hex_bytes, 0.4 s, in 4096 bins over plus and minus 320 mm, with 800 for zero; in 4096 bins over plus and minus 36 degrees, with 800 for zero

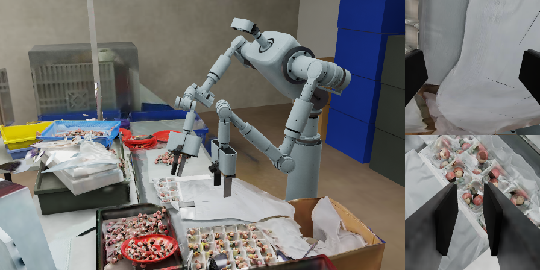R -115 757 1591, -24 86 -45, -87 1 49, 24. L 76 723 1381, -1 100 1, -35 -1 94, 88. Camera 857, 0 34 94, 100 0 0

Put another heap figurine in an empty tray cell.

7D481B79A800800800BC2800800800800800800013
